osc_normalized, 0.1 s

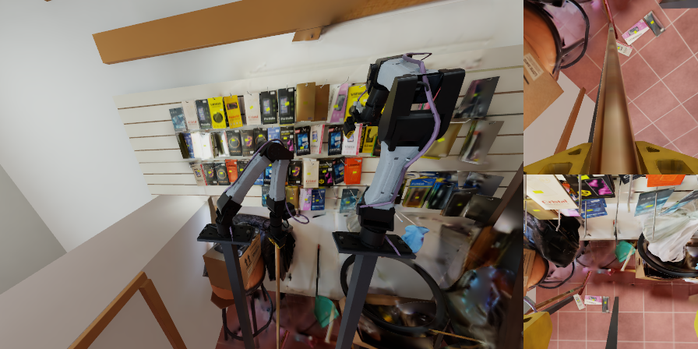R 277 -286 571, 49 2 -87, 2 -100 -1, 82. L 148 71 64, 2 0 -100, -64 -77 -1, 22. Camera -416 12 672, 91 18 -36, 16 -98 -7

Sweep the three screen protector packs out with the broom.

[0.000, 0.000, 0.000, 0.000, 0.000, 0.000, -0.77, 0.020, -0.018, -0.008, -0.009, -0.020, 0.024, 1.00]
